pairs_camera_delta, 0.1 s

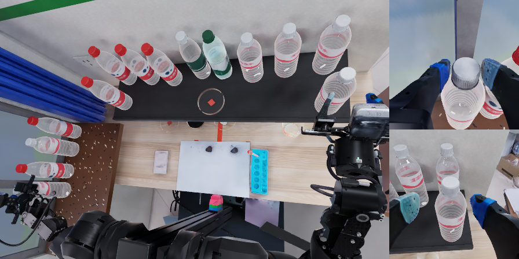R 302 -65 433, 23 -89 40, 93 8 -36, 55. L -642 221 803, -78 -18 60, 31 -94 13, 34. Camera 897, -33 -22 -92

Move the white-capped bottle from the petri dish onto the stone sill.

R: position x=+0 y=+0 z=+0 rotation rx=+0.1 ry=+0.0 rz=+0.0 grip=+1 | L: position x=+5 y=+3 z=+0 rotation rx=+0.4 ry=+1.1 rz=-0.3 grip=+22
